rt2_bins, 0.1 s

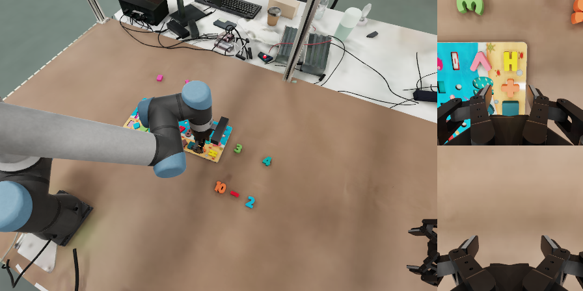R 373 -463 159, 0 1 -100, -100 -1 0, 85. L 450 207 66, 0 1 -100, -100 -6 0, 49. Camera 156 -2 760, 40 20 -89, 44 -90 0

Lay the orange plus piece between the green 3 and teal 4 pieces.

0 128 128 128 128 128 128 0 128 127 126 128 128 128 107
